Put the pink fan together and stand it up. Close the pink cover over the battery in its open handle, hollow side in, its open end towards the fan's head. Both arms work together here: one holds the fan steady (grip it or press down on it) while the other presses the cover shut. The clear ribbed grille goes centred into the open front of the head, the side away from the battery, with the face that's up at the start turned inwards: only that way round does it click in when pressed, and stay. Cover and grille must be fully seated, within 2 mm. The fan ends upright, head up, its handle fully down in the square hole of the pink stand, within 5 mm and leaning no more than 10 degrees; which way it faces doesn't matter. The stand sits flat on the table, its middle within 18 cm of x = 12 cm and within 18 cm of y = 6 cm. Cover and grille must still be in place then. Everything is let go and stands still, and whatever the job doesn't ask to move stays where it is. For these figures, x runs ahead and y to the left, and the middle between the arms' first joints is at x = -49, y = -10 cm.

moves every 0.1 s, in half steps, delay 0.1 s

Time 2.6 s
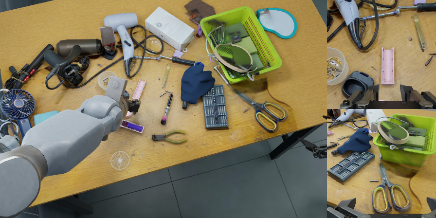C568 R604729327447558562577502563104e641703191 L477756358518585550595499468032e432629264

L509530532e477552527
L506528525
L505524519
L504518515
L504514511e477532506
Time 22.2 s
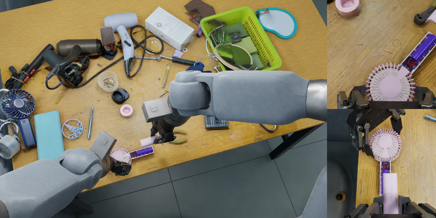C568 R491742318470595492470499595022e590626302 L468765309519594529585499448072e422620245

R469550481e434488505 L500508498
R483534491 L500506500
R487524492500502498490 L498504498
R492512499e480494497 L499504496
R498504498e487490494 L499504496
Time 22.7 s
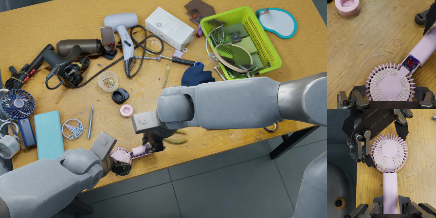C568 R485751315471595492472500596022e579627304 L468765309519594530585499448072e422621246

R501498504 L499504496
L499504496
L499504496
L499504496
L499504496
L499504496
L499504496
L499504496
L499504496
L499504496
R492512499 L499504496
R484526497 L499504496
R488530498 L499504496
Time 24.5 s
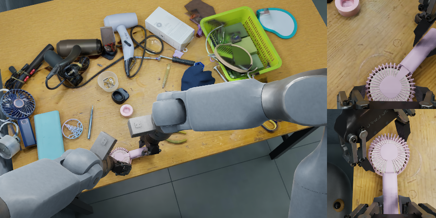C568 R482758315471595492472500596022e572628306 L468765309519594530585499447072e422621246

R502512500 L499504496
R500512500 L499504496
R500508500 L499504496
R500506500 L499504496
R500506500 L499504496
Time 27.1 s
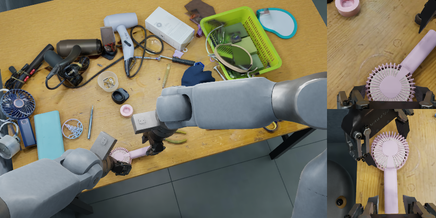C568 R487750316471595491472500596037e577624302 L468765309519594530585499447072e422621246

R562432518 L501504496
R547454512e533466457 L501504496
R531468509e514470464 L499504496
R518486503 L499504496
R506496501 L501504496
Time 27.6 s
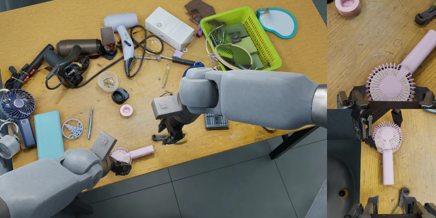C568 R498737319471595492472500596037e588616292 L468765309519594530585499447072e422620246

L501504496
L499504496
L499504496
L501504496
L501504496
L499504496
L499482496502502502490
L500460498
L505448519514520511490
L508448538527538519490
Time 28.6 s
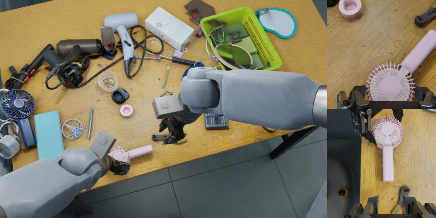C568 R499737319471595492472500596037e588615292 L467761310517593532583503445072e423618243

L510458540531544523490
L510466540531542523490
L508470538531542523490
L506472537531544523490
L504472537531542523490
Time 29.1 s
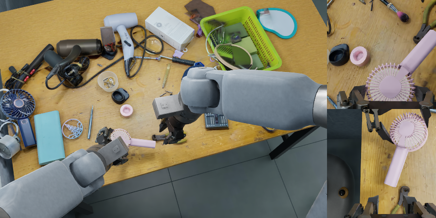C568 R499737319471595492472500596037e588615292 L468751322515584552552538423072e428613240

L502472539531542523490
L504474539531542523490e497504504
L501474541531542521490e491508507
L501476543531540521490
L496476546531540523490
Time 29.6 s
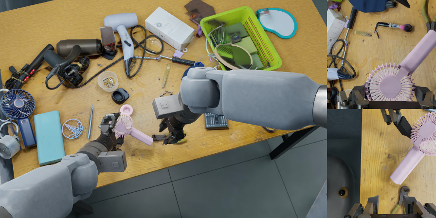C568 R499737319471595492472500596037e588615292 L469743333523570568508568427072e429613242

L499476542531542521490e489516514
L494476546533540522490e479520515
L494478546533540522490
L498476546533540522490
L494476550533540522490
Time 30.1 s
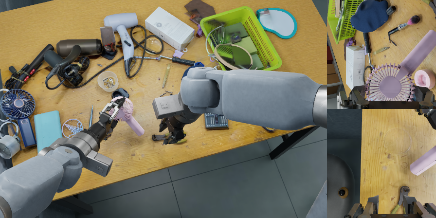C568 R499737319471595492472500596037e588615292 L469737344538556574471583452072e428616246

L496478548533540524490
L492478549535540524490e482532525
L494476550535540522490e478536525
L490486547530530517490
L494498537522524514490
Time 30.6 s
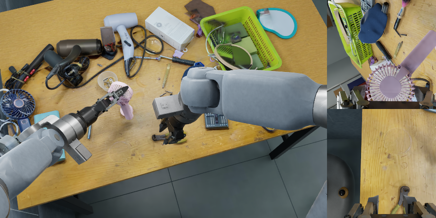C568 R499737319471595492472500596037e588615292 L469731356558542570442581499072e425623253

L497510518511514508490
L496512510
L500508502e486510498
Le488506496
L501496504
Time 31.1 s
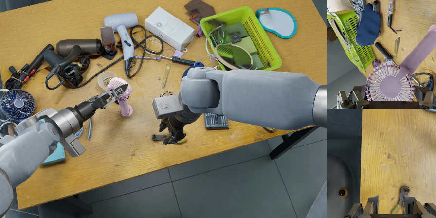C568 R499737319471595492472500596037e588615292 L468734359562540568438578510072e424628257

L504496503
L504498503
L504498503
hold
hold
hold
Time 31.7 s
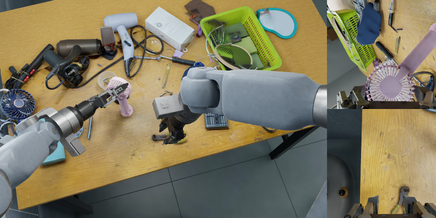C568 R499737319471595492472500596037e588615292 L469733360562540568438578511072e424628257

hold
L500504500
L500510502500498500490
L500514502
L502508500
L502508500
L500510500e486512500
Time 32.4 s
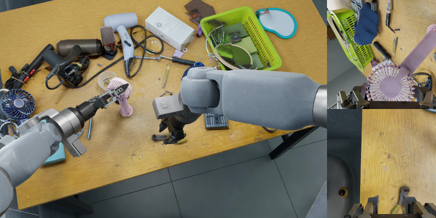C568 R499737319471595492472500596037e588615292 L469735360561540569438578510072e423629258

L500510498e484512497
L498506500
L500502502
L497502504
L497500506
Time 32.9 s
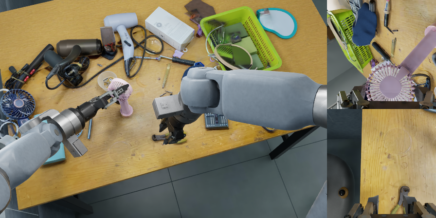C568 R499737319471595492472500596037e588615292 L469737361561540569438578510072e422631258

L497500506
L497502506502498500490
L499504504504498501490
L503504496508500501490
L506506491512502504490
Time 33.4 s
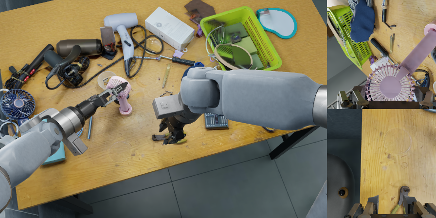C568 R499737319471595492472500596037e588615292 L468736362560538570437577512072e421632259

L507506485512502504490
L507506483512500504490
L505508483512500504490
L505508485506500503490
L502506486506500503490
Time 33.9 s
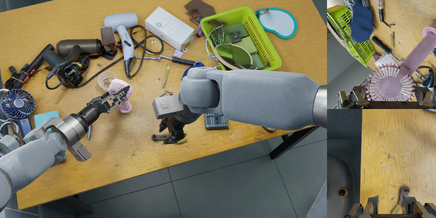C568 R499737319471595492472500596037e588615292 L469737360559532574434572521072e420634260

L504504487510500504490
L505506483510500504490
L505508481510502504490
L507506483510502504490
L504506487506500503490
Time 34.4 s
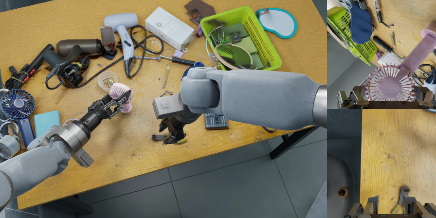C568 R499737319471595492472500596037e588615292 L470737358558527577431567527072e420635260

L504508490
L501512494
L499510494
L501504496e490506496
L500504498
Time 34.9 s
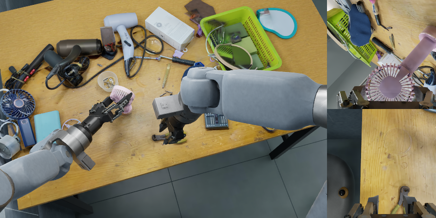C568 R499737319471595492472500596037e588615292 L470738357557527578431566529072e419636261

L498504498
L498504498
L498504498
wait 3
L500502498500500500526
L500502498500500500526
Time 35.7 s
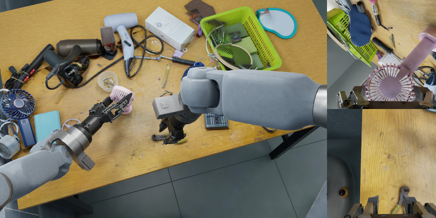C568 R499737319471595492472500596037e588615292 L470738357557526577431566529074e418637260

L500500500500500500521
L500498500500500500506
hold
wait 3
L489484506
L478470513
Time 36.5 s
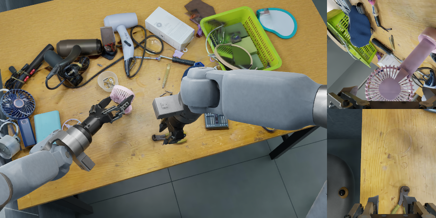C568 R499737319471595492472500596037e588615292 L470739356558527577431567528098e418636260

L461448526
L454436531
L461448526
L477468516
L491488507
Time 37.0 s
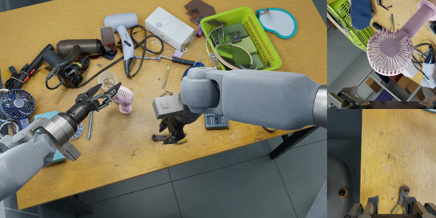C568 R499737319471595492472500596037e588615292 L462728361557527577431567528098e418631254

L495492503
L500498502
hold
hold
hold
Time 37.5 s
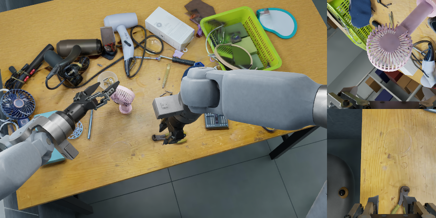C568 R499737319471595492472500596037e588615292 L461727362557527577431566528098e418630254

hold
hold
hold
hold
hold
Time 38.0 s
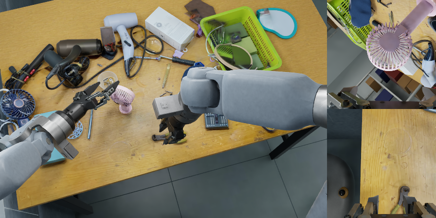C568 R499737319471595492472500596037e588615292 L461727362557527577431566528098e418630254

hold
hold
hold
hold
hold
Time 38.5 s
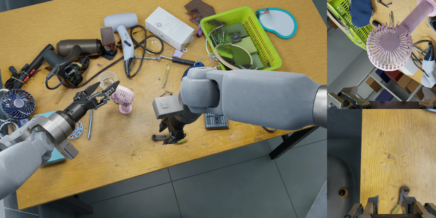C568 R499737319471595492472500596037e588615292 L461727362557527577431566528098e418630254

done
